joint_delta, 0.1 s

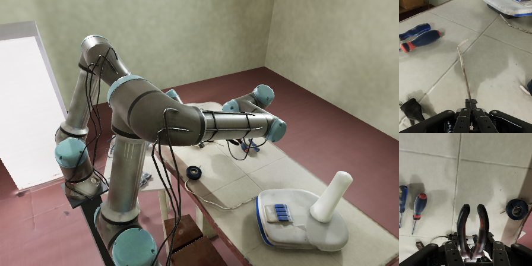R joints 88 -72 94 -111 -62 -93, 599 -36 189, 0 47 -88, -100 0 0, 45. L joints 78 -61 120 -171 -123 226, 571 135 41, 19 -60 -78, -91 -40 8, 3. Camera -110 -687 914, 51 62 -60, 78 -63 0

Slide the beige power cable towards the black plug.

R500500500500500500459 L506506379802491850497
